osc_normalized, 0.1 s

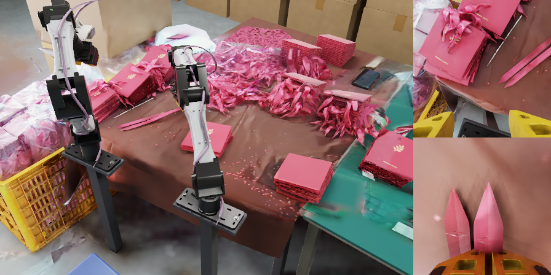R 382 108 19, 1 2 -100, -53 -85 -2, 4. L 131 311 288, 49 17 -86, 34 -94 0, 42. Camera -664 -614 932, 66 39 -64, 50 -86 -1

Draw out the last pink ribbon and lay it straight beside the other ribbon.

[0.000, 0.000, 0.000, 0.000, 0.000, 0.000, 0.68, 0.000, 0.000, 0.000, 0.000, 0.000, 0.000, 0.11]
